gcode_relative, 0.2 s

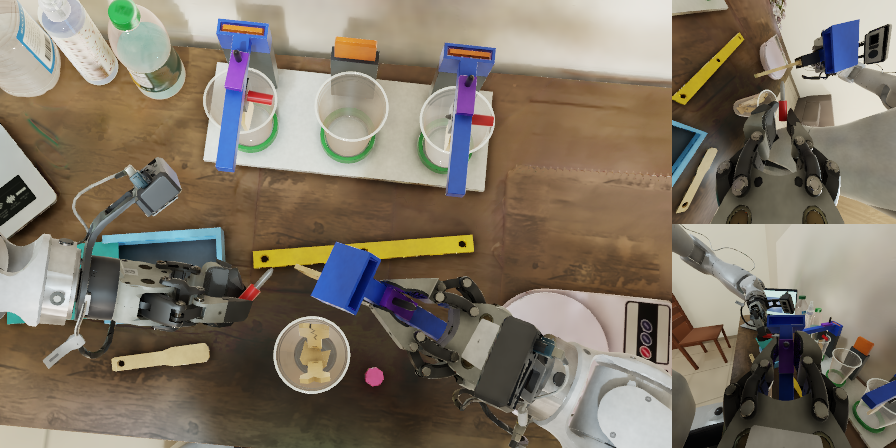R 291 -36 260, 30 94 18, 95 -31 0, 19. L 270 100 199, 4 -94 -34, -38 -33 87, 10. Camera 227 -1 1007, 16 2 -99, 14 -99 0

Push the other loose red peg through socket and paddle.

T1 G91 G1 X0.0 Y0.0 Z0.0 A0.0 B0.0 C0.0 S0.0
T2 G91 G1 X-13.9 Y-17.2 Z7.3 A-5.2 B4.8 C3.5 S0.0
